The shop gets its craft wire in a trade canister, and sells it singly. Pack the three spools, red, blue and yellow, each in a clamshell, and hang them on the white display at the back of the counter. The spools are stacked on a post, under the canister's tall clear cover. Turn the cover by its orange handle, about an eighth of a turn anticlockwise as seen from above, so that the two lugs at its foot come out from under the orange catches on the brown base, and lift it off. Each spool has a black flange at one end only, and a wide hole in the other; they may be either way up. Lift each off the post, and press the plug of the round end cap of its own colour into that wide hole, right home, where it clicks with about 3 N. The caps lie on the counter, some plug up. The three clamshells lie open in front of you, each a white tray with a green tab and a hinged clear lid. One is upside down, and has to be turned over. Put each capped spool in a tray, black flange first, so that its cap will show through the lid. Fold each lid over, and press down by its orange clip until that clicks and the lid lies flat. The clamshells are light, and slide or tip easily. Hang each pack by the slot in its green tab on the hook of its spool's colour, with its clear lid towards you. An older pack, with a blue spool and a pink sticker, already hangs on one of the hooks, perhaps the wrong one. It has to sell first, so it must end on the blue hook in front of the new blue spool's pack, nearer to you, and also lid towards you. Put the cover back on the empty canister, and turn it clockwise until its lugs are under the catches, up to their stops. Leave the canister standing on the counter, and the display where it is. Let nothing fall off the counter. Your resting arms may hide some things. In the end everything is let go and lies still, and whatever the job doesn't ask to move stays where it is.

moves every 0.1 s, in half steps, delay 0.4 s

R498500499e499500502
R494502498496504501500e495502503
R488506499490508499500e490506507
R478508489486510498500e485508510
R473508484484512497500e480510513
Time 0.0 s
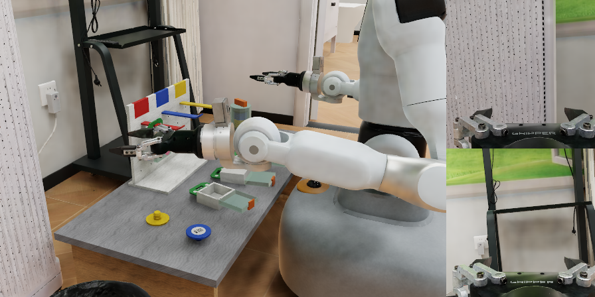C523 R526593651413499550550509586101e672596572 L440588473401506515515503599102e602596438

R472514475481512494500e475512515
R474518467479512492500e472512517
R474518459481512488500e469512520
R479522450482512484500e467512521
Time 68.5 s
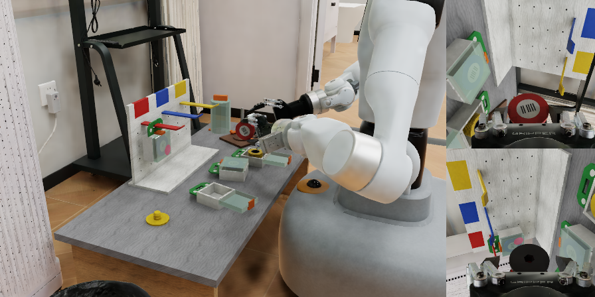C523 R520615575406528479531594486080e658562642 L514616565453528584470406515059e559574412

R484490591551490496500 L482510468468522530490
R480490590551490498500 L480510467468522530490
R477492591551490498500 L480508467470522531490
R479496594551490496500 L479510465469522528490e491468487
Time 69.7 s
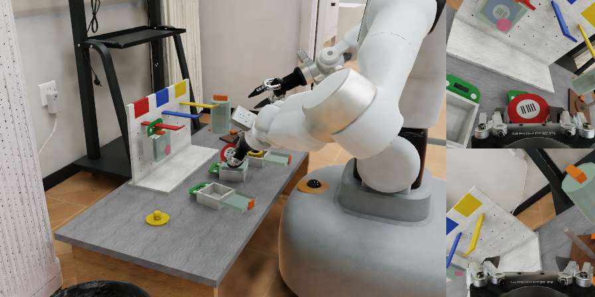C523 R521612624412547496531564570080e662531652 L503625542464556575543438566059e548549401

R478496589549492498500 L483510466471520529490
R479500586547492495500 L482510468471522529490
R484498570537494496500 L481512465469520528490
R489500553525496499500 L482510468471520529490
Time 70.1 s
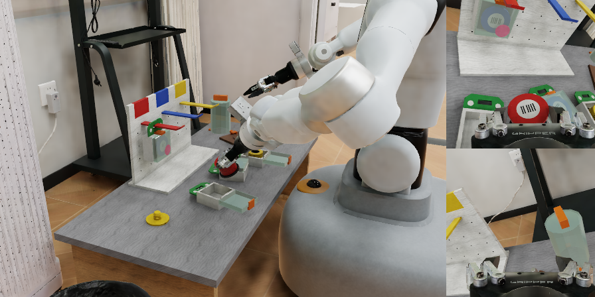C523 R517611642413549507526533591080e661531652 L499627535463564567565466568059e546546401

R494502527513498500500e501514498 L486506475477516522490
R500506508 L489506480483512516490
L494500492491506510490
L499500496
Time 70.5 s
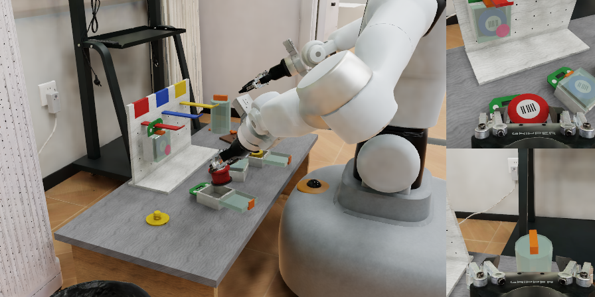C523 R514610657413547516521504598080e659533652 L495630528458570558579496561059e545544401

hold
hold
hold
hold
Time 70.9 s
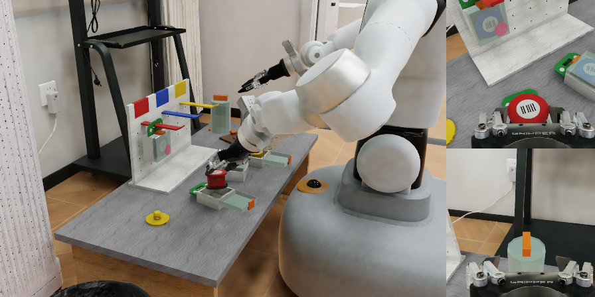C523 R513610660413547518520500598080e660535652 L494631525456572554583510555059e544543401

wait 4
R480508505500500500461 L498508499
R462516510500500500461 L498518501
R442520512500500500471 L500522500
R435522516500502500490 L504522501
R451512511 L504516501
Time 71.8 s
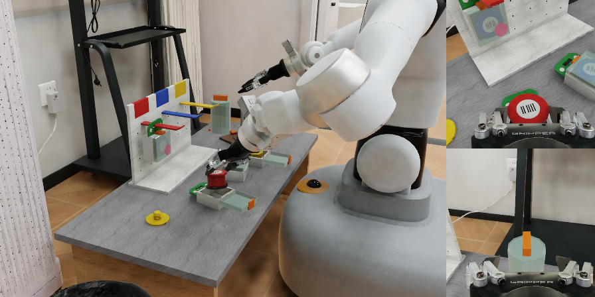C523 R513611660414547518520500598075e659536652 L494631524455571554583511555059e544543401

R464512508 L504512507
R466516509 L503512511
R465520506 L502516509
R469516506 L501520502
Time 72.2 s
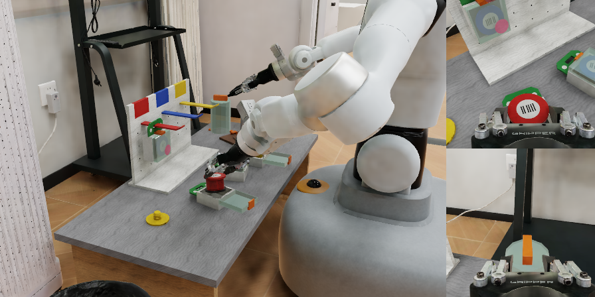C523 R503615662414548518520500598042e652547651 L493634524455571554583511555059e544545402

R482510505 L502516501
R493504502 L503518497503500497490
L503520497
L503522490
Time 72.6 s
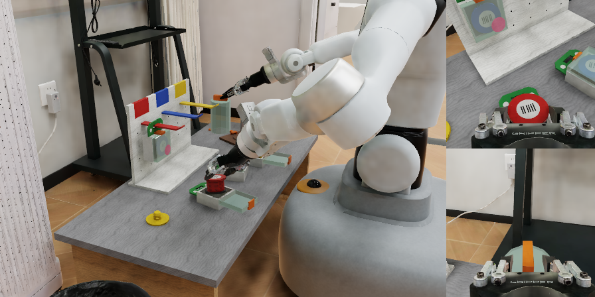C523 R496618663414548518520500598042e647552650 L493636526455571554583511555059e544547403

L504518493508500500490
L506516493514500502490
L505520485506500500490
L505516489509500498490
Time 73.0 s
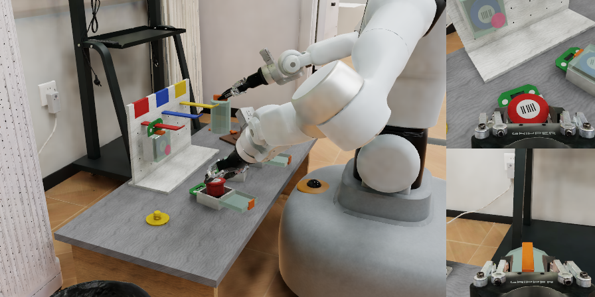C523 R494619664414547518521500598042e645554650 L493639526455571555583510555059e544547403

L502510494515500500490
L503518488515500500490
L503516490516500503490
L502514492508498500490
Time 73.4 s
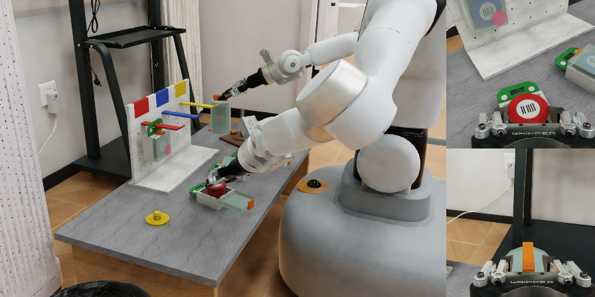C523 R494619664414548518521500598042e645554650 L493640525455565561583506556059e545547401

L504514493
L502504499
L502504501
L504504501
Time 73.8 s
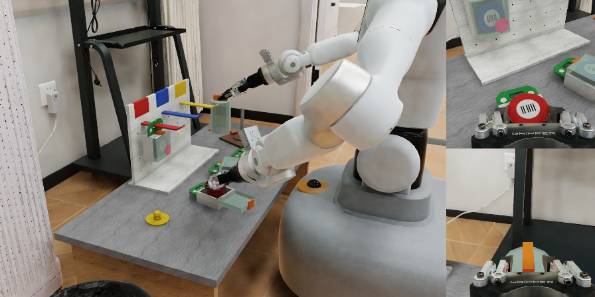C523 R494619664414548518521500598042e645554650 L493641525454557568583501556059e547546400

L504504501
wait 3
R500500500500500500464 L501500498500500500514
R500500500500500500464 L501500498500500500510
R500500500500500500475 L500500500500500500507
R500500500500500500491
R500500500500500500491
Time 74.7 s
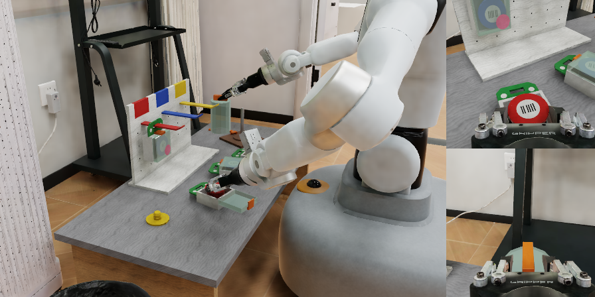C523 R495619664414548518521500598037e645554650 L493642525454557567583501556060e547546400

R500500500500500500491
R500478500 L504486493
R500456500 L508470488
R497410503 L522452473502504501500
R492374506 L535440465504506501500
R490354505502500507490 L553452447507510504500
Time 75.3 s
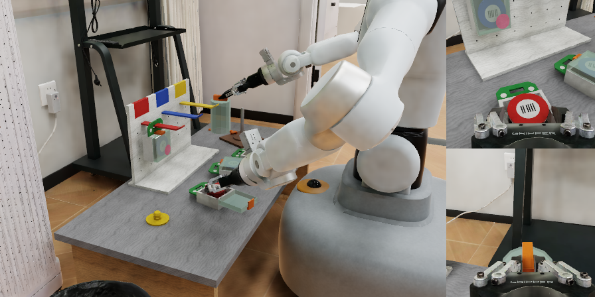C523 R495619663414548518521500598016e645553650 L494642524454558567583501556068e547545400

R491354502502498507490 L569464441513516506500
R499380496 L576502425513520506500
R504402493 L569524420515522506500
R524442469501496502490 L546558422513520506500
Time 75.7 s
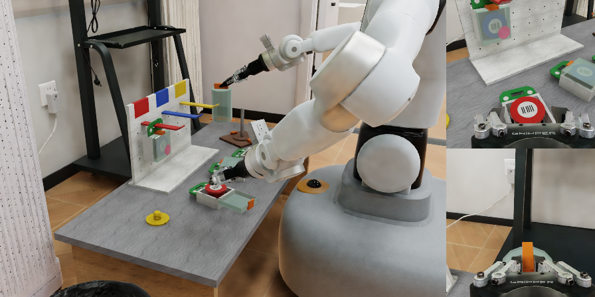C523 R495604663415549518521500598016e648547652 L498632518455555570584500554068e549534396

R537462451 L524576432510520507500
R559484426500494500490 L510568453507514504500
R571490406500490500490 L504554464505508504500
R566496417500490500490 L501526482503504503500
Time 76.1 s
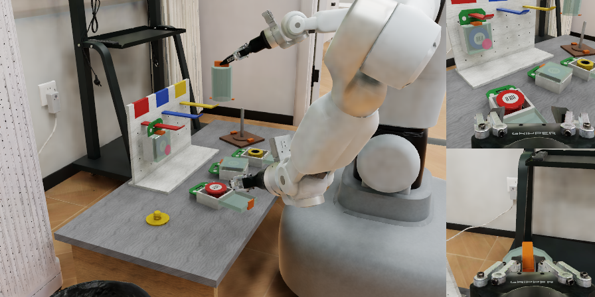C523 R496585662414548517520500598016e652539654 L511630506463542583591499541068e552524393

R556504431501492498490 L503514490
R535522458499496498490
R518536474495498496490
R504564495492500493490
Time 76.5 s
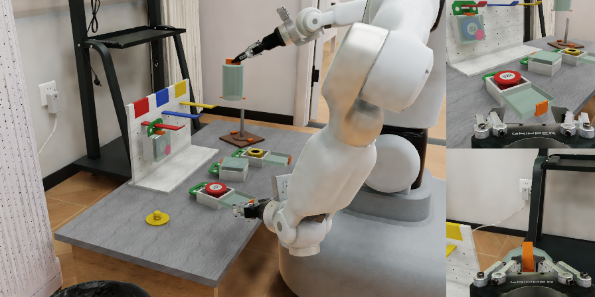C523 R508582648413547513516501599016e660528653 L514641498469536588595500533068e552531394

R492582506490500493490 Le509504497
R489598516488500490490 Le511504497
R489602516487500488490
R491582516490502491490
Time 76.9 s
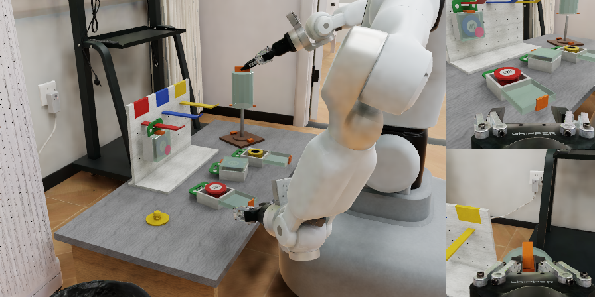C523 R514588640414550510513502599016e663524652 L514642498470536588595501532068e552532394

R492562512493502496490
R494530507
R497510503
R497494503
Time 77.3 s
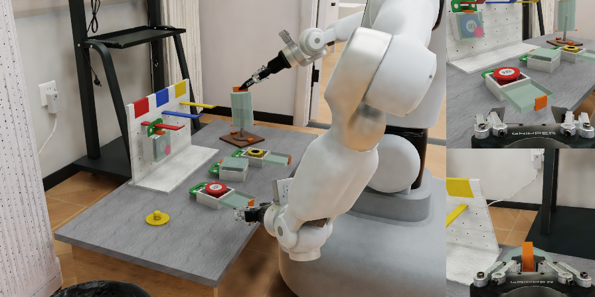C523 R512607641418557505513509599016e659533653 L514642498470536588595500532068e553532393

R498494501
R498494501e503508497
R497494503
R496494501
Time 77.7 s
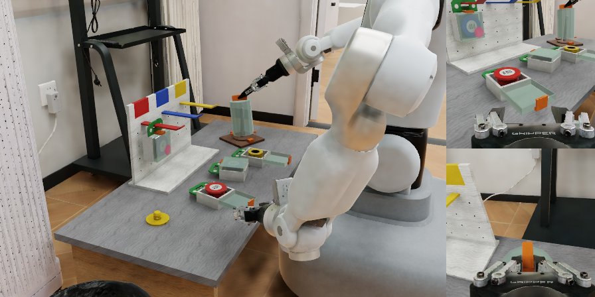C523 R512613642419558504514512598016e657538652 L514642498470536588595501532068e553532393

hold
hold
hold
hold
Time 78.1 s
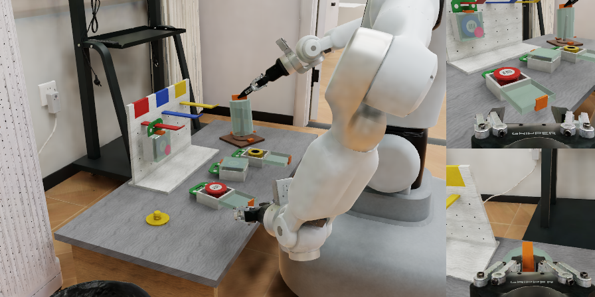C523 R512613642419558504514512598016e657538652 L514642498470536588595501532068e553532393

hold
R500502500 L499514504500500500460
R500506500 L498528508500500500460
R500506500 L495536509500500500460
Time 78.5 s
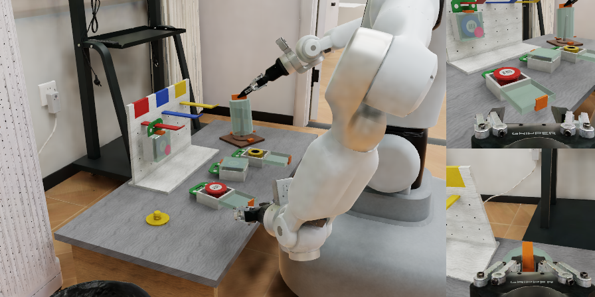C523 R512612642419558504514512598016e657539652 L514642498470536588595501532068e553533393

R502506499 L491534508500500500462
R502506499 L488528513500500500474
R501506498 L487520517500500500489
R500506500 L485508523
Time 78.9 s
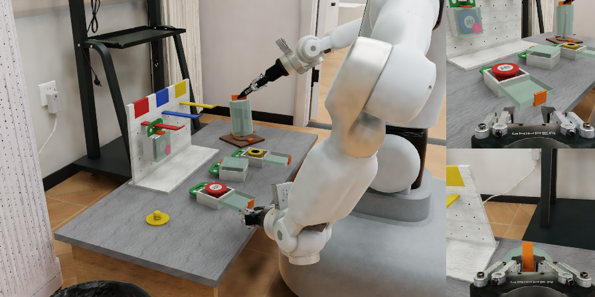C523 R512613643419558504514512598016e657539652 L514646499470536588595500532033e553536394

R500506500 L486502525e514522502
R499506502 L491492518e515512498
R497504503 L496488507
R494502505 L497470503
